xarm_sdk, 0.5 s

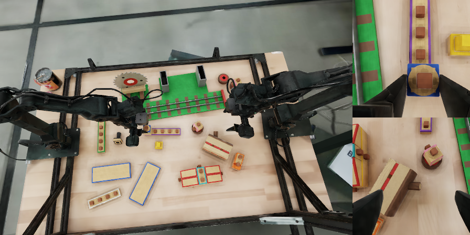R -15 -214 180, -5 49 -87, 100 -5 -8, 70. L 21 106 65, -5 -48 -88, -100 10 0, 31. Camera -261 -15 890, 36 -2 -93, -9 -100 -2
right.set_servo_cartesian([-15.5, -213.8, 180.2, -174.8, -29.0, 84.9])
right.set_gripper_position(750)
left.set_servo_cartesian([20.8, 106.1, 64.9, 179.9, -28.8, -95.4])
left.set_gripper_position(328)

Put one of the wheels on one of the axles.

right.set_servo_cartesian([111.6, -245.7, 134.5, -171.5, -14.3, 46.2])
right.set_gripper_position(785)
left.set_servo_cartesian([20.9, 109.8, 73.9, 179.9, -29.0, -95.4])
left.set_gripper_position(485)
